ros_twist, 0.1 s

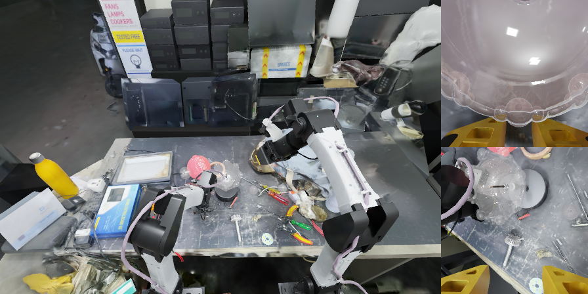R 340 -98 313, 25 49 -84, 46 -82 -34, 35. L 334 136 15, 32 6 -95, 17 -99 0, 17. Camera -114 49 842, 70 0 -71, -3 -100 -3

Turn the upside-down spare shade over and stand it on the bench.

right_twist: {linear: {x: -0.042, y: 0.022, z: 0.038}, angular: {x: 0.22, y: 0.01, z: 0.00}}
right_gripper: {position: 0.035}
left_twist: {linear: {x: -0.040, y: -0.018, z: 0.022}, angular: {x: -0.01, y: -0.03, z: 0.04}}
left_gripper: {position: 0.000}
